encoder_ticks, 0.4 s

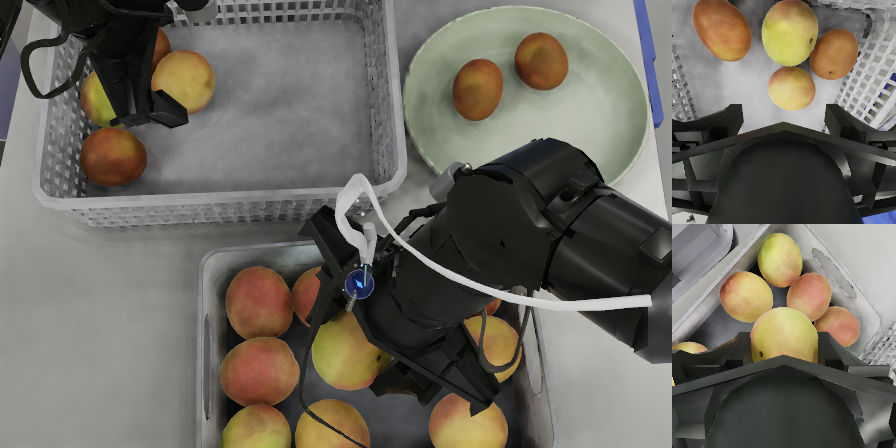R joints 41 96 -75 19 59 76, 234 1 114, 2 39 -92, 66 69 30, 50. L joints -10 127 -117 -14 70 75, 496 163 88, 23 -28 -93, 97 18 19, 83. Camera 3 1 726, 47 2 -88, 1 -100 -2
2512,3138,1195,2268,2719,2916,50,1939,3487,713,1884,2844,2896,83

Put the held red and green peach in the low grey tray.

2513,3148,1194,2243,2708,2934,46,1934,3478,712,1911,2821,2888,84
